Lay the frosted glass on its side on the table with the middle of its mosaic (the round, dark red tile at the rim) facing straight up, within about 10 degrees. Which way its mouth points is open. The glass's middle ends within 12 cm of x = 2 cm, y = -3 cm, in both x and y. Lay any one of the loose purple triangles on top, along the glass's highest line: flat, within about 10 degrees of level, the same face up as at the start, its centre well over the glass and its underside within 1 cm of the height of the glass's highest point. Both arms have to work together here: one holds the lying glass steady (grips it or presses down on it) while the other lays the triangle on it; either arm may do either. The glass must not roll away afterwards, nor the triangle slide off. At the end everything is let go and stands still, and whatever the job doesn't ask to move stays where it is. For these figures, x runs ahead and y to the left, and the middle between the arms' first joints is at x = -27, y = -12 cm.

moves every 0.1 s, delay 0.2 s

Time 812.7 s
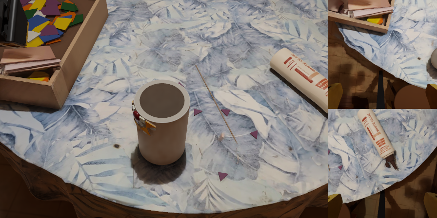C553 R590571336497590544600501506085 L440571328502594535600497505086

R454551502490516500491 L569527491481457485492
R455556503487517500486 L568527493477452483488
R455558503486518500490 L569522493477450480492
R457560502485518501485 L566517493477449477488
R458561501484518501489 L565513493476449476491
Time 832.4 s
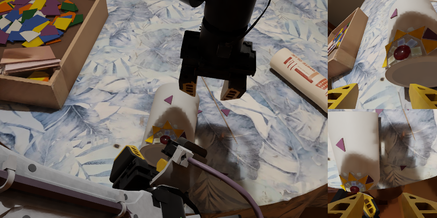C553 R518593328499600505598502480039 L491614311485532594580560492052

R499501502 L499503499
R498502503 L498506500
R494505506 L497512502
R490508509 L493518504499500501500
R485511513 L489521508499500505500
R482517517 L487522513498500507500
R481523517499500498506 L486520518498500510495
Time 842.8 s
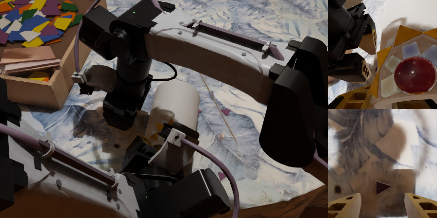C553 R478629345476597508530499595045 L490622323486531594581558493014

R500503500500500500495
R501505500500500500495
R501510500499500499495
R503515500
R503517500498499497500
R503518499498499496500
R503516500499499497500
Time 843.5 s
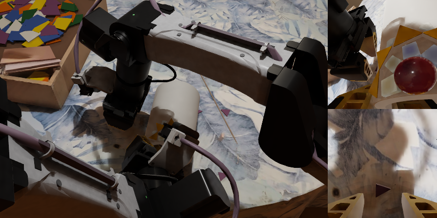C553 R478631345476597508530499595039 L490622323486531594581558493014

R501510501
R501504502501499499500
R502505500
R503505500
R502504501
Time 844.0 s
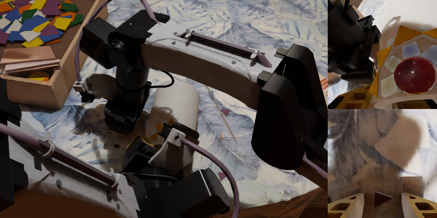C553 R478635345479597507528500596039 L490622323486531594581558493014

R502504501
R502504501
R502504501
R502504500
R502504500
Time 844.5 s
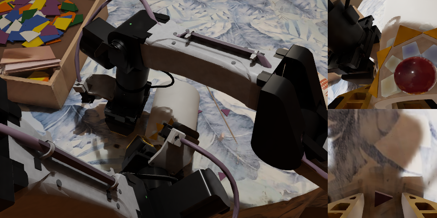C553 R478635345479598506528500596039 L490622323486531594581558493014

R502504500
R502504500
R502503500
R502504500
R501504500
R502503500
R501503500499501499486
R501503499499501499486
R501503499499500500492
R501503499
R501503499
R501503499
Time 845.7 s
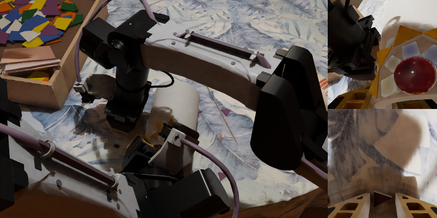C553 R478635345479598507528499596026 L490622323486531594581558493014

R501503499499500499486
R501503499499500499486
R501503499499500500492
R501503499499500500494
R501503498499500499494
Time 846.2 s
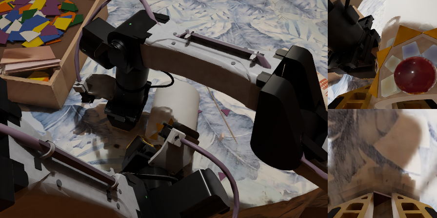C553 R478635345479598507528499596018 L490622323486531594581558493014

R501503498499500499494
R501503499499500499504
R501503499
R500503500
R501502499
R501502500
R501503499
R501502499
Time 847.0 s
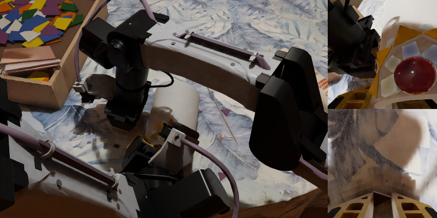C553 R478635345479598507528499596018 L490622323486531594581558493014

R501502499
R500502499
R501502499
R501502500
R501502500
R500502499
R500499499500500500500
R500495500
R501489500501501501500
R500483500502501503500
R503474499503500504500
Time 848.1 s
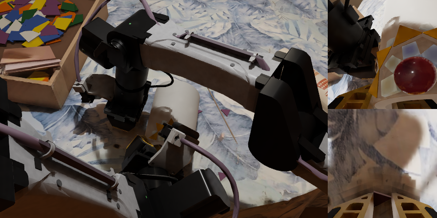C553 R478635345480598506528499596017 L490622323486531594581558493014

R504463499504500505500
R506452498505500507500
R505440500507500510500
R506429501508503513500 L500502500
R505418504510505515500 L500502500498501499500
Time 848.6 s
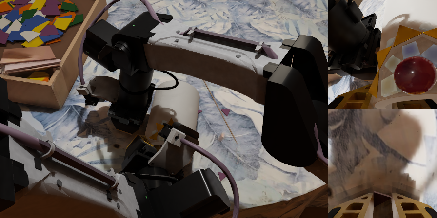C553 R481635343480598506528500596017 L490622323486531594581558493014

R510416504509515516500 L500502500498501498500
R512419506508524516500 L499503499498501497500
R515429506505532515500 L498503499498501496500
R516437507504536513500 L498504499497501496500
R516443507503539512500 L498504500497501495500
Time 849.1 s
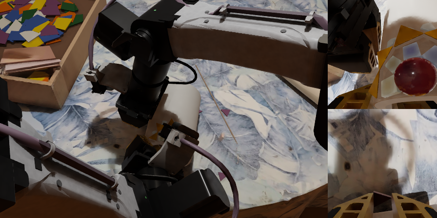C553 R486622340474596513542499591017 L490622323486531594581558493014

R515446508502540512500 L498504500497501494500
R516450506502541511500 L497504500496501494500
R516453505501541510500 L498504499496501494500
R518456503500541508500 L498504499496501494500
R517459502500541507500 L498504500496501494500
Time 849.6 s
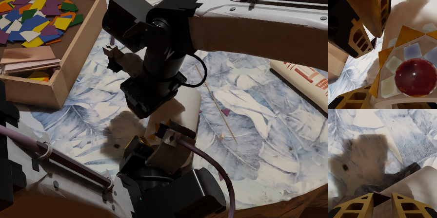C553 R491616341477595521573503568017 L490623323487531594583555493014

R518461502500541505500 L498504500496501494500
R518464502500541504500 L498503500497501495500
R518467503501540503500 L498503500497501496500
R516472504501540502500 L498503500497500497500
R512475505501536501500 L499502500497500497500
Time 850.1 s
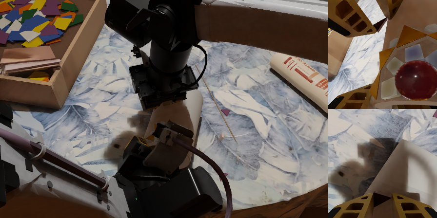C553 R498612339489597523596504527017 L489623323489533594585552492014

R507478507502533501500 L499502500497500497500
R505480508503526501500 L499502500497501497500
R505482507504521501500 L500502500497501498500
R503484506505514502500 L500502500497501498500
R501485506505509503500 L500501500497501498500
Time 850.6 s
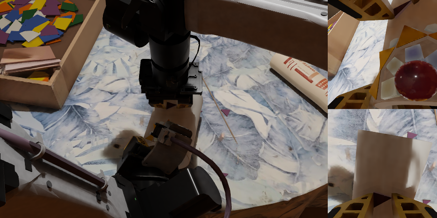C553 R504612338506598518599495490017 L489623323489533594586551492014

R501485506505505503500 L500502500497501498500
R500485505505504503500 L500501500497501498500
R500485505505503503500 L500502500497501498500
R501485505505503503500 L500502500497501498500
R501485504504502502500 L500501500497501498500
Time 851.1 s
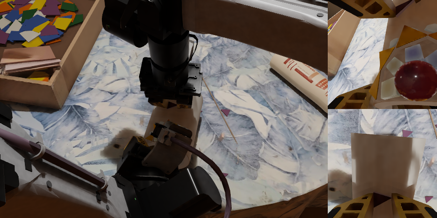C553 R504612338508598517598495483017 L489623323489533594586551492014

R501486504504502502500 L500501500497501498500
R500486503504501503500 L500501500497501498500
R499486503503501503500 L500501500497501498500
R500487501502500503500 L500501500497501498500
R499487501502500503500 L500502500497501498500
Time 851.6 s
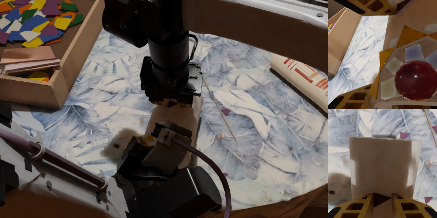C553 R505612338509598519598494481017 L489623323489533594586551492014

R499487501502500503500 L500501500497501498500
R499490501 L500501500497501498500
R499495501 L500501500497501498500
L500501500497501498500
L500501500497501498500
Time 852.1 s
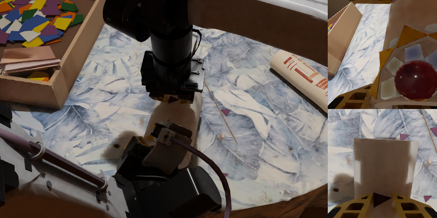C553 R505608338507598521598497481017 L489623323489533594586551492014

L500501500497501498500
R500501499
R501501498 L500501500498501499500
R502503496
R504506494 L500501500499500500500
R504508494
R503509494
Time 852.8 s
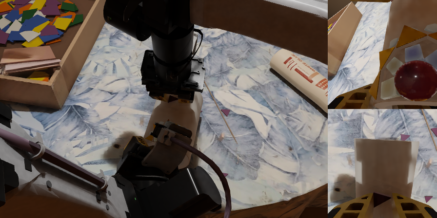C553 R505608338506597522598498481017 L489623323489533594586551492014

R502508495
R502507496
R501505496
R501504496
R501504497
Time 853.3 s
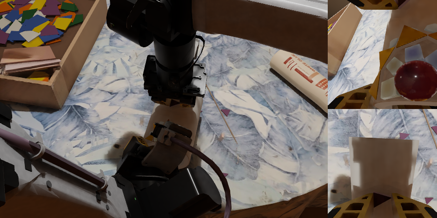C553 R506611338506598521598498481017 L489623323489533594586551492014

R501503497
R501503496
R501503496
R501503496
R501502498
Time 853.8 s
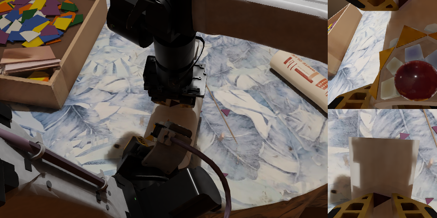C553 R506611338506598521598498480017 L489623323489533594586551492014

hold
hold
hold
R500500500500500500514
hold
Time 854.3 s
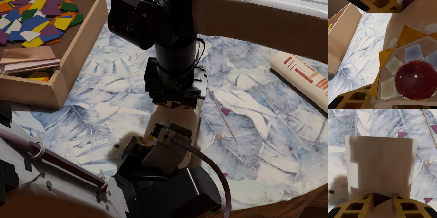C553 R506611337507598521598497480017 L489623323489533594586551492014

hold
R500500500500500500491
R500500500500500500491
R500500500500500500494
hold
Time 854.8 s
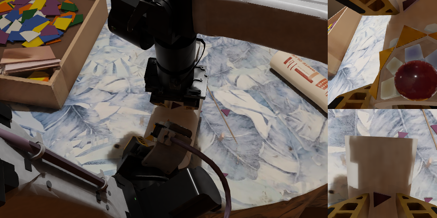C553 R506611337507598521598497480022 L489623323489533594586551492014

hold
hold
R500500500500500500512
R500500500500500500512
R500500500500500500507
hold
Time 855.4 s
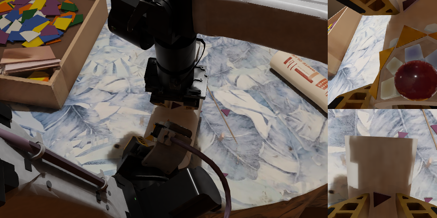C553 R506611337507598521598497480029 L489623323489533594586551492014

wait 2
R500498500
R500496500
R500490500
R500483500
R499473501501500501506
R497468501501500502506
R502468497501500502506
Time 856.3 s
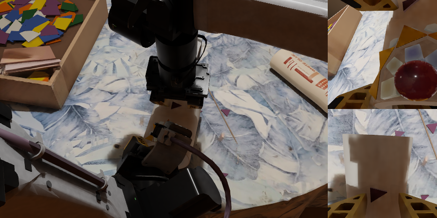C553 R507609337508598520598496480034 L489623323489533594586551492014

R507471493
R513477488
R514476486
R513484487
R510493489
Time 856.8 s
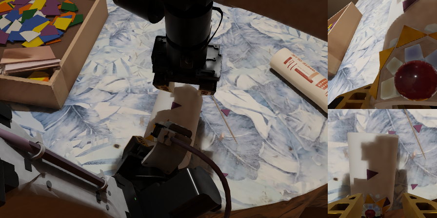C553 R511595334506597522598499480040 L489623323489533594586551492014

R506502492
R503505494498499497500
R501504496
R500503496
R500503496
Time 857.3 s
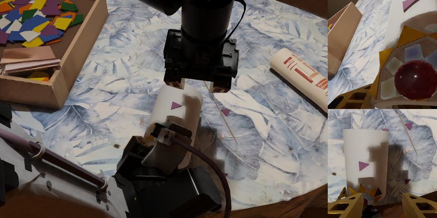C553 R514593332505597522598499480040 L489623323489533594586551492014

R500503496
R500503498
R500503499
R500503500
R500503500
R500503500
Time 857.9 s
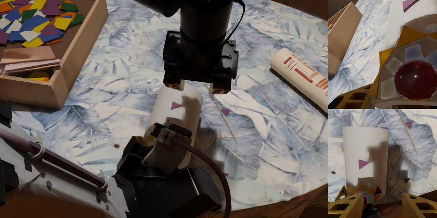C553 R514593331506597522598499480040 L489623323489533594586551492014

R500503500
R500503500
R500503500
R500502500
R500502500
R500502500
R500502500 L501501500499500501514
R500502500
R500502500 L503497502501500497495
R500502500 L505489503503499494495
R500502500 L503492502502499496495
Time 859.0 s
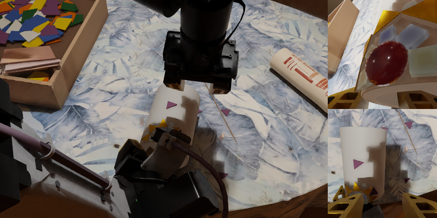C553 R514593331506597522598499480040 L488626323488536593583555489025

L502494501501499498495
R500502500 L503494502501499497495
L503494502501499497495
L502495502501499498508
L502496502
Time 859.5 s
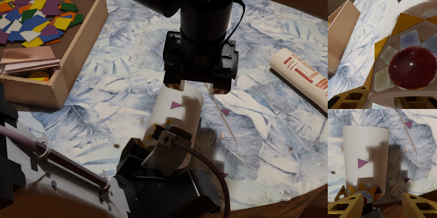C553 R514593331506597522598498480040 L489625323489535593584553490019

L501497501501500499514
L501497501
L501496502501499499495
L500495502502499499495
L501495502502499498495
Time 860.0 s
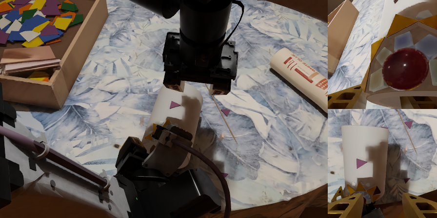C553 R514593331506597521598498480040 L489625323489536593584553489029

L501495501502499498495
L501496501502499499495
L501496501
L501497501
L501497501
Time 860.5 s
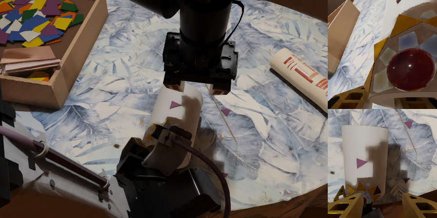C553 R514593331506597521598498480040 L489625323489535593584553490019

L501497501
L500498500501500499507
L500499500500500500507
hold
hold
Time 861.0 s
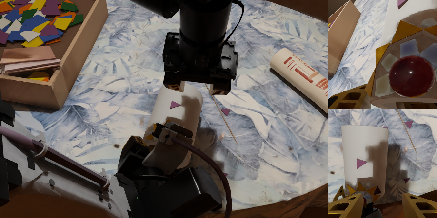C553 R514593331506597521598498480040 L489624323489534593585551491026

hold
hold
L500501500500500500528
L500501500500500500528
L500501500500500500513
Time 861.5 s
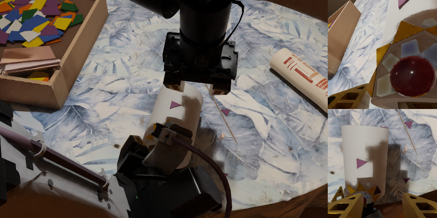C553 R514593331506597521598498480040 L489624323489534593585552491040

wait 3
L501500499
L502498499
L502497495
L502496492
L502493481
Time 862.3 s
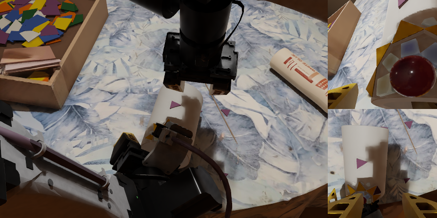C553 R514593331506597521598498480040 L489624323488535593584553491053

L504489471501500496500
L506483468503500492500
L507478470504498488500
L507479481504497486500
L507481490504497485500
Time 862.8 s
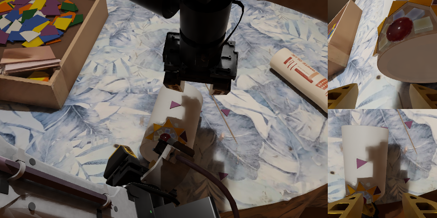C553 R514593331506597521598498480040 L487621312486536592577563487053

L505488496503498488500
L504493497502499493500
L503496497502500496500
L503497498501500497500
L502498498
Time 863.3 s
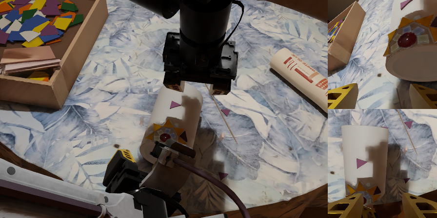C553 R514593331506597521598498480040 L489617311487535593584553491053

L502498498
L502498498
L502498499
hold
hold
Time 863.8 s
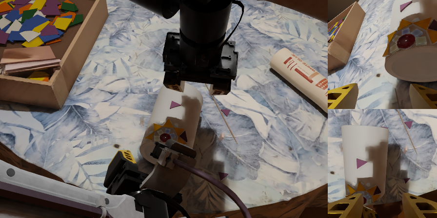C553 R514593331506597521598498480040 L489617310488535593585552492053

hold
hold
hold
hold
hold
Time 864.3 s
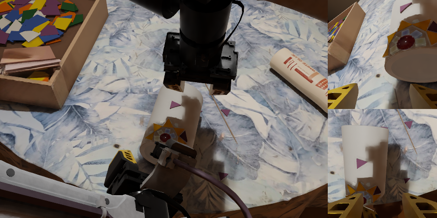C553 R514593331506597521598498480040 L489616310488534593585551492053

hold
hold
hold
hold
hold
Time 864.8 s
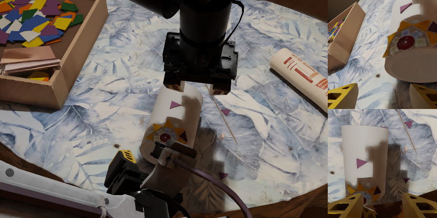C553 R514593331506597521598498480040 L489616310488534593585551492053

hold
hold
hold
hold
hold
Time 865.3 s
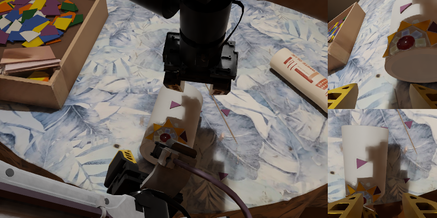C553 R514593331506597521598498480040 L489616310488534593585551492053

done
